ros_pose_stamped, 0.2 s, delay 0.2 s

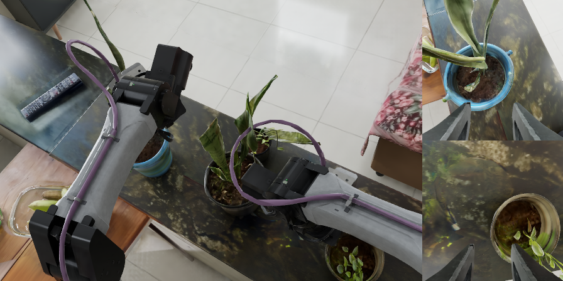R 231 -61 156, 20 -31 -93, -53 -83 17, 30. L 419 293 261, 44 45 -78, 66 -75 -6, 34. Camera -37 6 947, 49 19 -85, 8 -98 -17
right_pose: {position: {x: 0.2310, y: -0.0611, z: 0.1558}, orientation: {x: 0.947, y: -0.261, z: 0.138, w: 0.127}}
right_gripper: {position: 0.0301}
left_pose: {position: {x: 0.4194, y: 0.2928, z: 0.2613}, orientation: {x: -0.885, y: -0.324, z: -0.302, w: 0.145}}
left_gripper: {position: 0.0341}

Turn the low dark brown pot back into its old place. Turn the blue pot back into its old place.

right_pose: {position: {x: 0.2313, y: -0.0648, z: 0.1199}, orientation: {x: 0.912, y: -0.319, z: 0.180, w: 0.185}}
right_gripper: {position: 0.0294}
left_pose: {position: {x: 0.4498, y: 0.2819, z: 0.2042}, orientation: {x: -0.922, y: -0.240, z: -0.234, w: 0.192}}
left_gripper: {position: 0.0354}
